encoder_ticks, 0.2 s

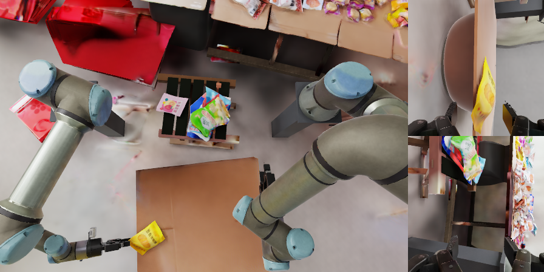R joints 233 -51 106 -81 -124 -104, -254 -250 486, 94 0 -34, 34 0 94, 64. L joints -113 -5 76 -99 -33 -66, -568 314 171, 11 -96 -24, 3 -24 97, 63. Camera -304 -23 1426, 18 -1 -98, 0 -100 1
4701,1468,3258,1129,637,864,64,759,1995,2912,923,1676,1300,63

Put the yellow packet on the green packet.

4701,1469,3258,1129,637,864,64,761,2012,2894,953,1690,1279,64
